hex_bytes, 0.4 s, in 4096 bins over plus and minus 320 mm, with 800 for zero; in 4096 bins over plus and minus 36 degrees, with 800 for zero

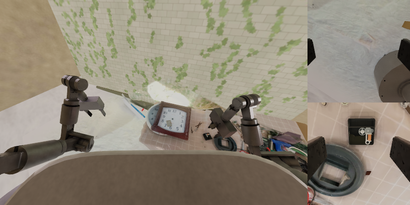R 405 712 324, 0 100 -1, -15 1 99, 69. L -426 630 430, 1 100 4, 100 -1 1, 94. Base. Camera 815, -2 76 65, 100 2 0

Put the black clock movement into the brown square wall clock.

8098218757DE80D7F548280080080080080080000B800800800
